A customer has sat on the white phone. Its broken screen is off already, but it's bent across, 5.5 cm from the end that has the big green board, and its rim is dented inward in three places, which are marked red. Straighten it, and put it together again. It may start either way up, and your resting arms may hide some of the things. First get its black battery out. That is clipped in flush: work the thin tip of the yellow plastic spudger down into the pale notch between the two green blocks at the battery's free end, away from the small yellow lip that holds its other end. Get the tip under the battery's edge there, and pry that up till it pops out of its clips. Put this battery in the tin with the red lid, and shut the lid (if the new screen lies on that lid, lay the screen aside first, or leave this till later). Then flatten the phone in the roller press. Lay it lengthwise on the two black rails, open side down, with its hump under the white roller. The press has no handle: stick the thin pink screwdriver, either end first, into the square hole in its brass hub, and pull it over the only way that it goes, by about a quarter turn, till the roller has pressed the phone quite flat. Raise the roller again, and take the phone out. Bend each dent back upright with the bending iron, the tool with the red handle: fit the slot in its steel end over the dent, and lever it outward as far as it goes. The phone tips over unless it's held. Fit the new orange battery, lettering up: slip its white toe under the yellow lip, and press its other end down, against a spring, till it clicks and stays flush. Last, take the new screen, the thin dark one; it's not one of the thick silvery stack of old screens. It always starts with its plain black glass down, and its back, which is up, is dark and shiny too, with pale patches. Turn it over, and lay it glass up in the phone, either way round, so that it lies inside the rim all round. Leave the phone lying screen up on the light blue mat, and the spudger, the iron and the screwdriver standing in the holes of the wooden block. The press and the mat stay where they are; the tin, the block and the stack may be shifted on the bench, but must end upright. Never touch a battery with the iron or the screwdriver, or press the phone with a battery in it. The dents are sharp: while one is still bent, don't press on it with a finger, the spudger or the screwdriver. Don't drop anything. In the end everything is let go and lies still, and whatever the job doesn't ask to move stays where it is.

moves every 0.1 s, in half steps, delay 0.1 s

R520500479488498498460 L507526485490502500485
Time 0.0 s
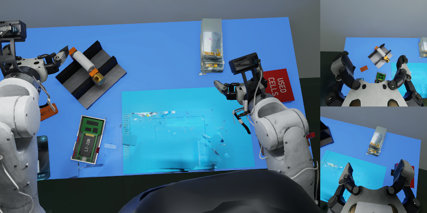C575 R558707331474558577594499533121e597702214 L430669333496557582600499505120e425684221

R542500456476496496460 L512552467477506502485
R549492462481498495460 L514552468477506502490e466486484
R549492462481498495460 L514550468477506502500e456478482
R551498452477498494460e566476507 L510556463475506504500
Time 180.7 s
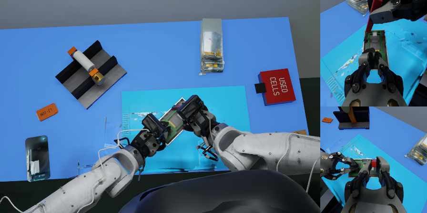C575 R519726310441552562572499570011e627658262 L510740297565544562569500428000e413679212

R485498514477500478490 L494522489495500503500
R484500513477500478490 L494522489495500505500
R483500515477500478490 L492522488495500505500
R483502515477500478490 L492522488495500503500
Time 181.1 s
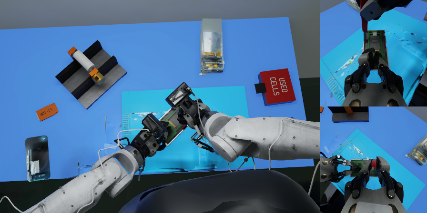C575 R517726313450569553572499570011e622654269 L510740297565544562569501428000e413679212

R483504515477500478490 L492522488495500503500
R483506515477500478490 L492522488495500503500
R483506515477498478490 L492522488495500503500
R485508516479498478490e444492529 L492522488495500503500
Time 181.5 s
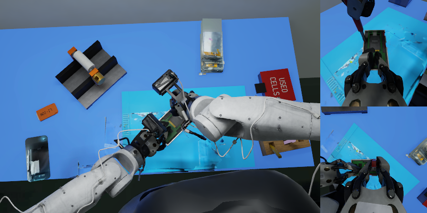C575 R513726317462583540572499570011e612650277 L511740297565544562569501428000e413679212

R492506509486500485490e465502516 L492522488495500503500
R493508507488502488490 L492522488495500503500
R493510507488500488490 L492522488495500503500
R493510507488500488490 L492522488495500503500
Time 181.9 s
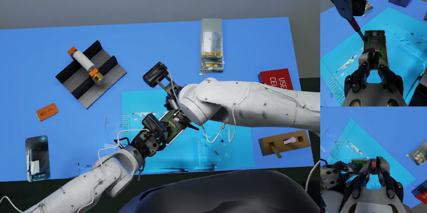C575 R511726319471591531571499570011e604648281 L511740297565544562569501427000e413679212

R493510507488500488490 L492522488495500503500
R493510507486500487490 L492522488495500503500
R493510507488500488490 L492522488495500503500
R497508504493500493490 L492522488495500505500
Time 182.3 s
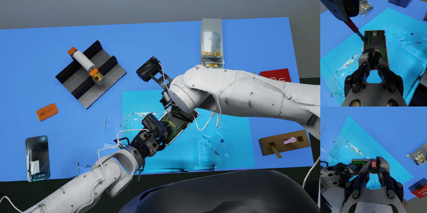C575 R510727320479595523571499570011e597646284 L511739297565544562569501427000e413679212

R500506500 L492524488493500505500
R502506498 L492524488493500505500
R502506498 L492524488495500503500
R502506498 L492524486495500503500
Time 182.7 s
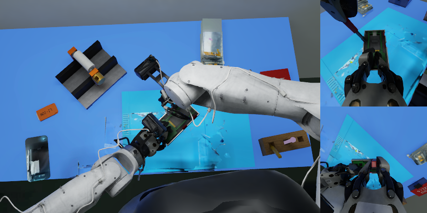C575 R509727321481596521571499570011e594646285 L511739297565544562569501427000e413679212

R502506498 L492524486495498503500
R502506498 L492524488493498505500
R502506498 L492524486493500505500
R502506498 L492524486495500503500
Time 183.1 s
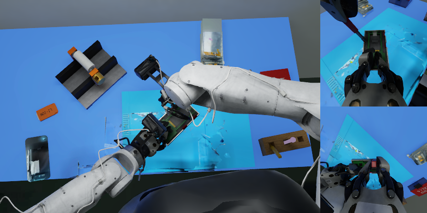C575 R509727321481596521571499570011e594646285 L511739298565544562569501428000e413679212

R502506498 L492524486495500503500
R502506498 L492524486493500503500
R502506498 L492524486493500505500
R502506498 L492524486495500505500
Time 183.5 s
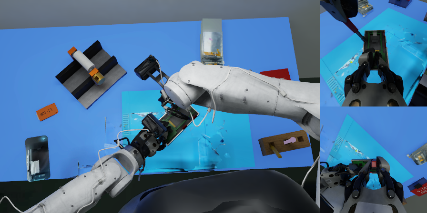C575 R509727321480596521571499570011e594646285 L510739298565544562569500428000e413679212

R502506498 L492524486495500505500
R502506498 L492524486493500503500
R502506498 L492524486493500503500
R508502491509500508490 L492524486495500503500
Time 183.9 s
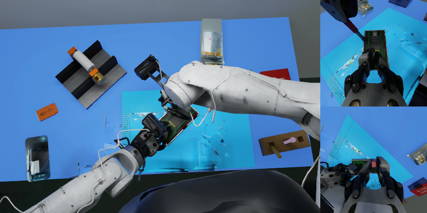C575 R509727321480596521571499570011e595646284 L511739298565544562569501428000e413679212

R515498486519500518490 L492524486495500503500
R518494481525498522490 L492524486493500505500
R518494479522498524490 L492524488493500505500
R513488482515500517490 L494522489495500503500
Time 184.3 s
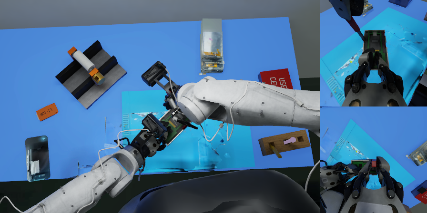C575 R511726319469589534571499570011e605648281 L510740297565544562569501428000e413679212

R510480488510500512490 L494522489
R503472492509500510490 L492522488495500503500
R505472497507500507490 L492522488495500503500
R499480480495502495490 L494522489495500503500
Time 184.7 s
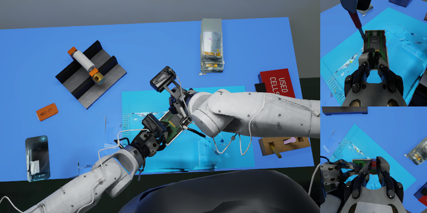C575 R513722316462583540571499570011e612649277 L510740297565544562569500428000e413679212

R500490465484504485490 L492522488495500503500
R496496463483500483490e471494515 L492522488495500503500
R505502472483500483490e478498512 L494522489495500503500
R504502487490500490490 L492522488495500503500
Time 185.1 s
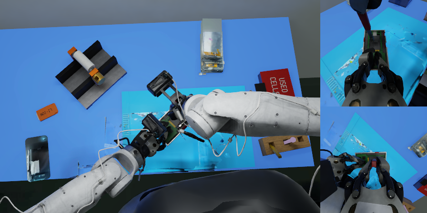C575 R515722310471591531572499569011e609647279 L510740297565544562569500428000e413679212

R504500489493500495490 L492522488495500503500
R506502487493498495490 L494522489495500503500
R506502489495498493490 L494522489495500503500
R506502489495498493490 L492522488495500505500
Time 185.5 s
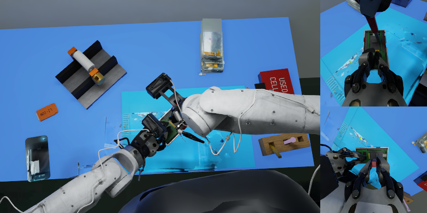C575 R516723306476594525572500569011e608647280 L510740297565544562569500428000e413679212

R504502489495498495490 L492522488495500505500
R506504491495498495490 L494522489495500503500
R506504491 L492522488495500503500
R503502496 L492522488495500503500
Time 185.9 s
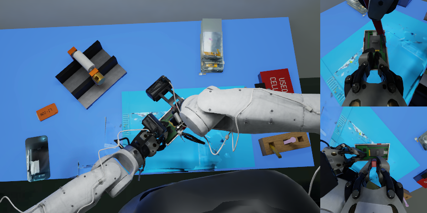C575 R517723304480596522571499570011e607646281 L510740297565544562569501428000e413679212

L492522488495500503500
L492522488495500503500
L492522488495500503500
L492522488495500503500
L492522488495500503500
L492522488493500503500
L492522488493500503500
R498502500498500498490 L492522488495500505500
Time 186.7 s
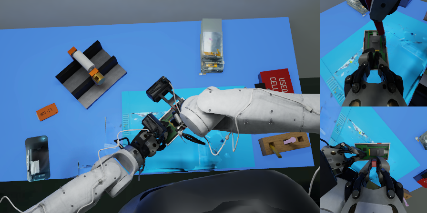C575 R518724304480596521571499570011e606646281 L510740297565544562569500428000e413679212

R498506502 L492522488495500505500
R500510500 L494522489495500503500
R503512496 L492522488495500503500
R503516494 L492522488495500503500
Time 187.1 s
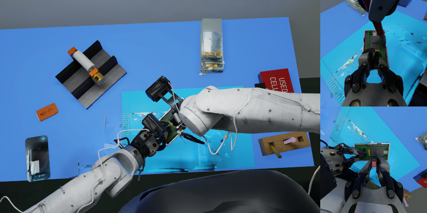C575 R517724304481596521571499570011e606646281 L511740297565544562569501427000e413679212

R505516495 L492522488495500503500
R505516495 L492522488495500503500
R505516495 L492522488495500503500
R503510496 L492522488495498503500
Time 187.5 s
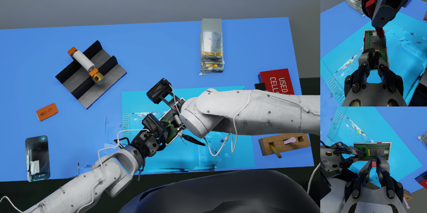C575 R518727303481596521571499570011e606647281 L511740297565544562569501427000e413679212

R502504498 L492522488495498503500
L494522489495500505500
L494522489495500505500
L492522488493500503500
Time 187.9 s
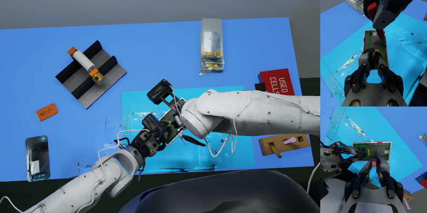C575 R518728303481596521571499570011e606648280 L510740297565544562569501428000e413679212

L492522488493500503500
L492522488495500503500
L492522488495500503500
R505498493509500510490 L492522488495500503500
R510496488519500518490 L492522488495500503500
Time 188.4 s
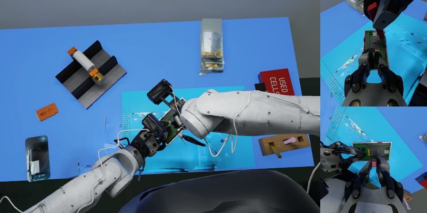C575 R518728303479595522571499570011e608648280 L510740297565544562569500428000e413679212

R515494482521500522490 L492522488495500503500
R518496481521500522490 L492522488495500503500
R518496481521500522490 L492522488495500503500
R520498479521500522490 L492522488495500505500
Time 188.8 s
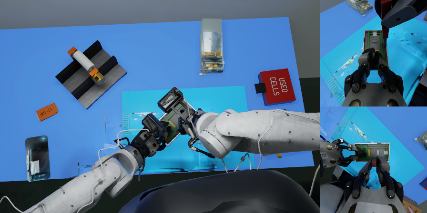C575 R521726301465586537571499570011e619651272 L510740297565544562569500428000e413679212

R520500477521500522490 L492522488495500505500
R520502477521500520490 L494522489495500503500
R520504479519502519490e547522441 L492522488495500503500
R520504479517502519490e540520442 L492522488495500503500
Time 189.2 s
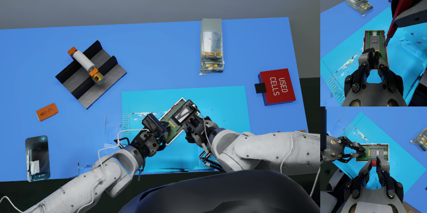C575 R524725297452572550571498570011e629654263 L511740297565544562569501427000e413679212

R515504484510502512490 L492522488495500503500
R513506486509500510490 L492522488495500503500
R512506488510500512490 L492522488495500503500
R512508488510500510490 L492522488495498503500
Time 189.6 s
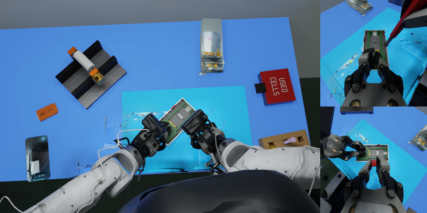C575 R526725295445562557571499570011e634657255 L511740297565544562569500427000e413679212

R512508488509500510490 L492522488495498505500
R512508488510500512490 L492522488495500505500
R512508488510500510490 L492522488495500503500
R508508491505500505490 L492522488495500503500
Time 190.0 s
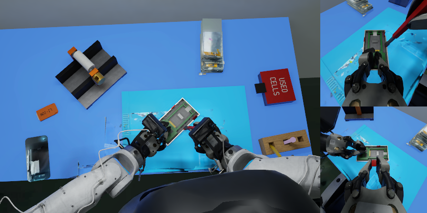C575 R528725293440551561571499570011e637657250 L511740297565544562569501428000e413679212

R505506495 L492522488495500503500
R503506496 L492524488493500503500
R502504498 L492524488493500503500
R502504498 L492522488495500505500
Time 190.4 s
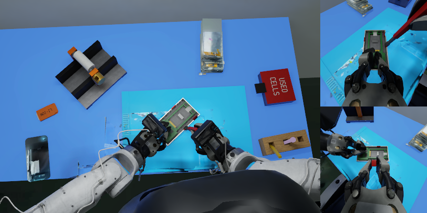C575 R528725293439549562571499570011e637658249 L511740297565544562569500428000e413679212

R502506498 L492522488495500505500
R502506498 L492522488495500503500
R502504498 L492522488495500503500
R502504498 L492522488495500503500
R497502504488502490490 L492522488495500503500
R490500510479502480490 L491522490495500503500
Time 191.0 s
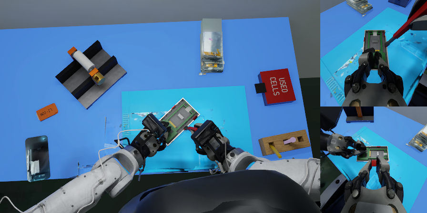C575 R528725293440551562571499570011e637657250 L511740297565544562569501427000e413679212

R485496516476500476490 L491522490495500503500
R485494518476500476490 L492522488495500503500
R487486514483500483490 L492522488495498505500
R490476512490500488490 L492522488495498505500
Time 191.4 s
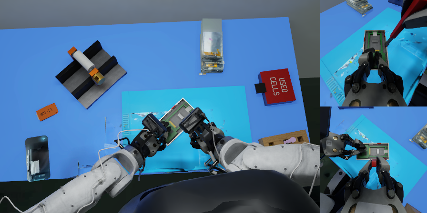C575 R526725295450569552571499570011e633656257 L511740297565544562569501427000e413679212

R492468511493500493490 L492522488495500503500
R490464509495500495490e495498507 L492522488495500503500
R491478531488500488490e478500525 L492522488493500503500
R490492549479500478490 L492522488493500503500
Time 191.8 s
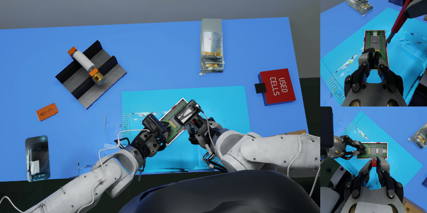C575 R526722296456578545571499570011e630654261 L511740297565544562569501428000e413679212

R492490545490502486490 L492522488495500503500
R495484544493500491490 L492522488495500503500
R502494535486500485490 L492522488495500503500
R500488547488502486490 L492522488495500505500
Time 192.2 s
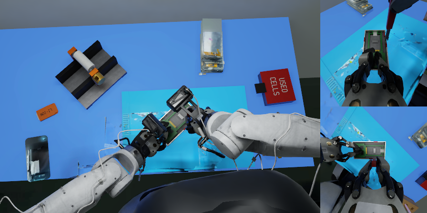C575 R526722303466587535571499570011e624653268 L511740297565544562569500428000e413679212

R497488530493500493490 L492522488495500505500
R498494524495500493490 L492522488495500503500
R497500520493500493490 L492522488495500503500
R496500522493500493490e480504513 L492522488495500503500
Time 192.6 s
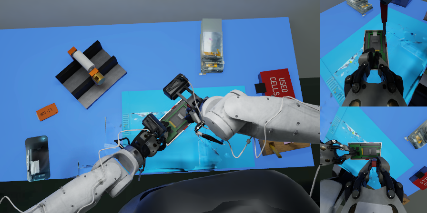C575 R526722308473592529571498570011e619651272 L511740297565544562569501428000e413679212

R497502518493500495490 L492522488495500503500
R495502517493502495490 L492522488495500503500
R497502516493502495490 L492522488495500503500
R495498515495500495490 L491522490495500503500
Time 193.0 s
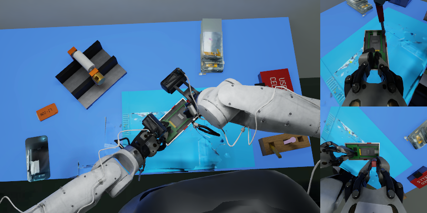C575 R526723311478595523571499570011e615651275 L511740297565544562569501427000e413679212

R496498511 L491522490495500503500
R495496507 L492522488495500503500
R498496502 L492522488495500505500
R498496502 L492522488495500505500
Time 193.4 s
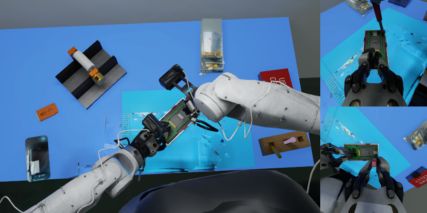C575 R526724312480596522571499570011e613651276 L511740297565544562569501427000e413679212

R498496502 L492522488493500503500
L492522488493498503500
L492522488495500503500
L492522488495500503500
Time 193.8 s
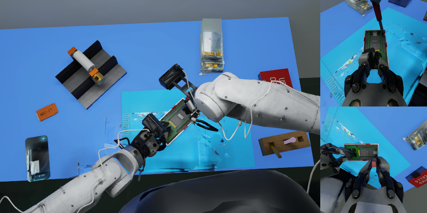C575 R526723313480596522571499570011e613651276 L511740297565544562569500427000e413679212

R500504498496502497490 L492522488495500505500
R501508496493504495490 L492522488495500505500
R503510496497504495490 L492522488495500503500
R505512497 L492522488495500503500
R505516497 L491522490495500503500
